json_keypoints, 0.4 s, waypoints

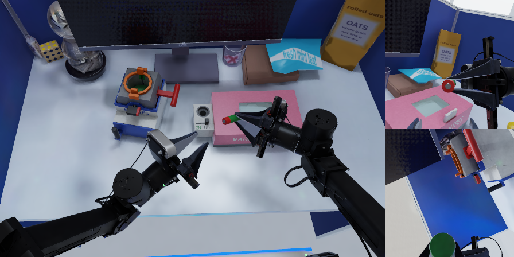R 358 -127 223, 53 83 -16, -44 11 -89, 18. L 297 -24 232, 61 -77 16, -78 -56 28, 42. Camera 7 20 851, 46 -5 -89, -6 -100 2
{"right": {"points": [294.4, -227.2, 241.7, 366.7, -129.6, 239.7, 350.2, -125.3, 206.1]}, "left": {"points": [223.5, 68.7, 213.2, 273.1, -41.5, 240.6, 321.1, -7.0, 223.4]}}

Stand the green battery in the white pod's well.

{"right": {"points": [291.6, -215.5, 238.9, 360.2, -116.3, 237.4, 349.1, -111.8, 216.9]}, "left": {"points": [223.5, 68.7, 213.3, 273.0, -41.5, 240.7, 321.1, -6.9, 223.5]}}
